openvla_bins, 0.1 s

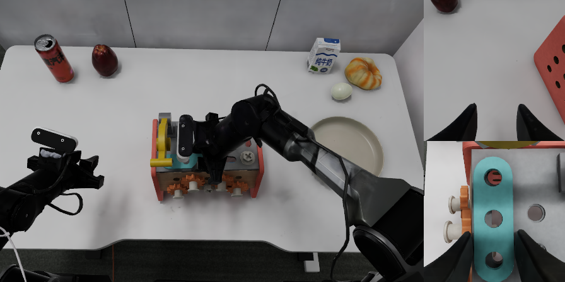R -32 39 726, -47 37 80, -4 -91 40, 34. L -260 37 708, 18 -29 94, 96 26 -10, 31. Camera 851, 3 -41 -91

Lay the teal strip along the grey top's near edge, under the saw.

128 128 127 128 128 128 0 128 128 128 128 128 128 80
